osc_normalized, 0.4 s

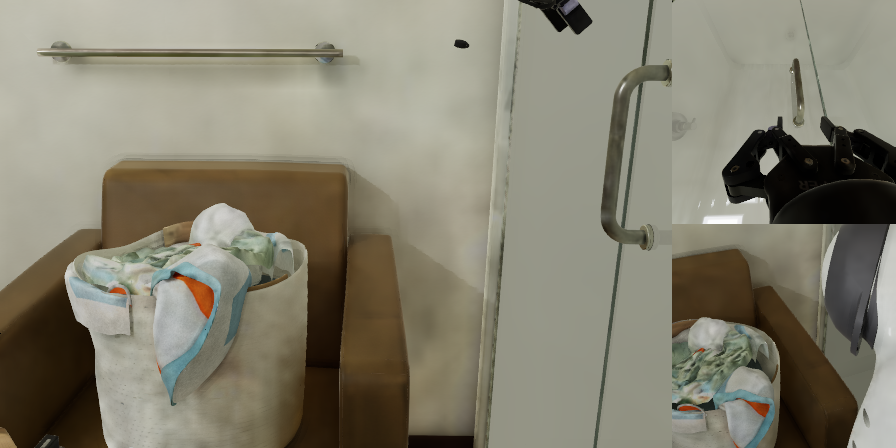R 721 18 423, 52 -41 -75, 62 78 0, 63. Camera -17 -487 441, 59 75 -29, 79 -62 0

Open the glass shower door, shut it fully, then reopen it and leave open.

[0.002, -0.001, 0.000, 0.000, 0.000, 0.000, -0.37]
